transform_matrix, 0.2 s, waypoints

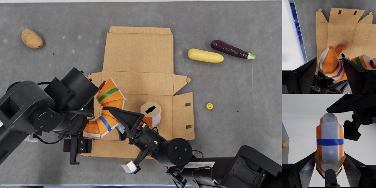R 243 69 241, 48 81 35, -19 -29 94, 50. L 201 115 252, 21 -17 -96, 98 1 21, 52. Camera -15 -15 848, 46 2 -89, 2 -100 -1
right matrix: -0.860 -0.187 0.475 0.243 0.511 -0.291 0.809 0.069 -0.013 0.938 0.346 0.241; gripper: 0.050
left matrix: 0.026 0.978 0.206 0.201 0.985 0.011 -0.174 0.115 -0.173 0.208 -0.963 0.252; gripper: 0.052

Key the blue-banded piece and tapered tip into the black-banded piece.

right matrix: -0.855 -0.186 0.483 0.244 0.518 -0.300 0.801 0.068 -0.004 0.935 0.353 0.243; gripper: 0.008
left matrix: 0.027 0.978 0.208 0.197 0.986 0.009 -0.168 0.121 -0.166 0.209 -0.964 0.263; gripper: 0.053
